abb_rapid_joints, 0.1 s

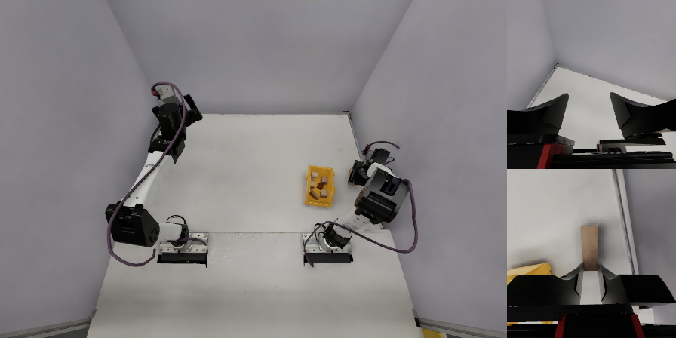R joints -35 94 49 -18 -8 -7, 285 -476 36, 44 -12 -89, -34 -94 -4, 30. L joints -9 76 69 -3 -18 -14, 439 287 341, 96 19 -19, 23 -94 24, 92. Camera -170 12 967, 49 0 -87, 0 -100 0
T_ROB_R: MoveAbsJ [-34.5,93.9,48.7,-18.0,-7.6,-7.4], vmax, fine, tool0;
T_ROB_R: g_MoveTo 30.0;
T_ROB_L: MoveAbsJ [-8.8,75.9,69.2,-3.5,-18.4,-13.9], vmax, fine, tool0;
T_ROB_L: g_MoveTo 92.4;

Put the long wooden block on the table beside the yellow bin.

T_ROB_R: MoveAbsJ [-34.9,93.2,48.3,-15.1,-7.8,-8.3], vmax, fine, tool0;
T_ROB_R: g_MoveTo 18.6;
